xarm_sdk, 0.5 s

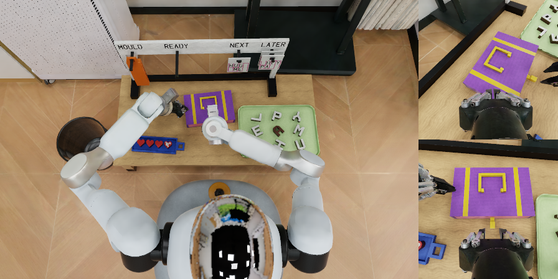R 489 31 286, 34 4 -94, 11 -99 0, 32. L 580 144 294, 31 -41 -86, -81 -58 -2, 6. Camera 32 32 1584, 29 1 -96, 0 -100 -1
right.set_servo_cartesian([488.6, 31.2, 285.9, 179.8, -20.0, 6.4])
right.set_gripper_position(271)
left.set_servo_cartesian([580.3, 144.2, 294.2, -179.0, -31.2, -54.9])
left.set_gripper_position(47)

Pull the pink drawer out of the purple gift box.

right.set_servo_cartesian([488.5, 31.3, 286.0, 179.8, -20.0, 6.3])
right.set_gripper_position(270)
left.set_servo_cartesian([573.9, 132.8, 289.6, -180.0, -25.2, -58.7])
left.set_gripper_position(0)
